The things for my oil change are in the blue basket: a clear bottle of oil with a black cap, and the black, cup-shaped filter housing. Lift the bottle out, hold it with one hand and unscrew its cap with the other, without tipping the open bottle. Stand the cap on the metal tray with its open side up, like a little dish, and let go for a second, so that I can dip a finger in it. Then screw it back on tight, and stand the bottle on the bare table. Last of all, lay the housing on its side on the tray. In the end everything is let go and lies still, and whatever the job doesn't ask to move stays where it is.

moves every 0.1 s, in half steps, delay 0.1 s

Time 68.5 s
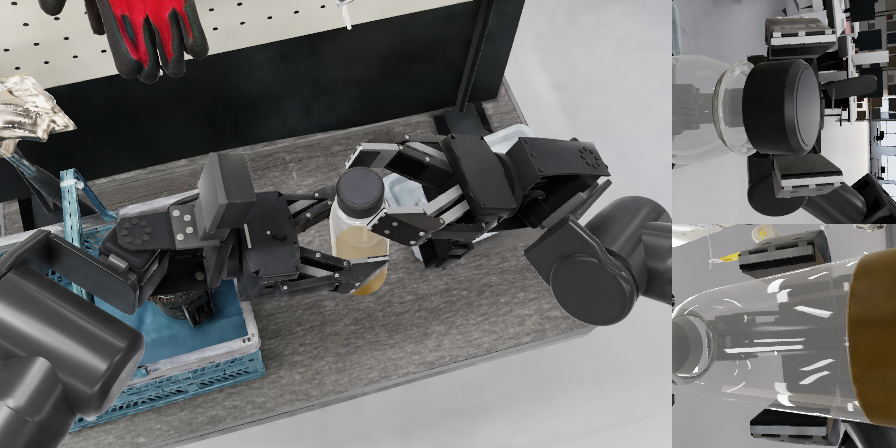C564 R500635322415453474529500404055e604632287 L505661323594527522523501403054e419642232

hold
R498498499500500500460
R498498499500500500460
R498500499500500500460
R500500500500498500463
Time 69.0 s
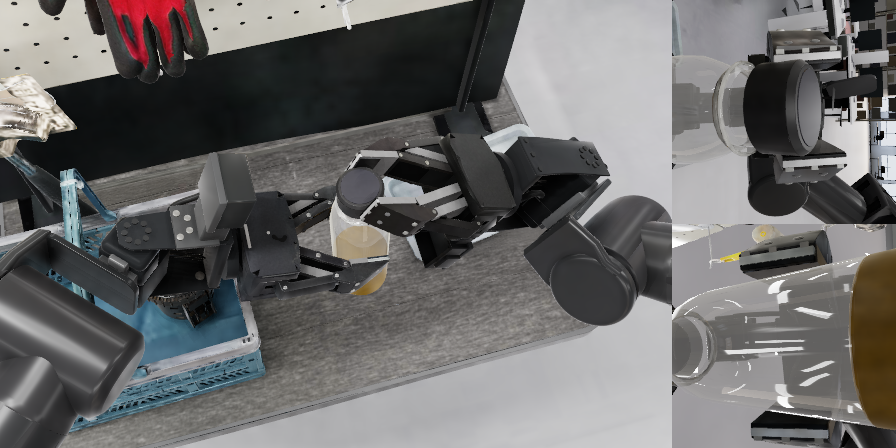C564 R500635322415453475529500404038e604632287 L505661323594527522523501403054e419642232

R500500500500498500463
R498498499500500500463
R500500500500514500490
R501500498502526501490
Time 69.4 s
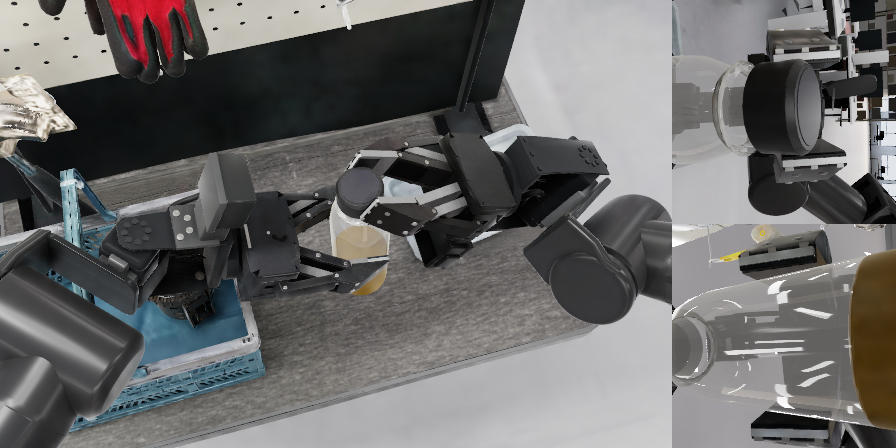C564 R499635322415453476527500404038e605632286 L505661323594527523523501403054e419642232

R504504495500536500490
R506506496498542499490
R507506494496544500490
R507506494497544501490
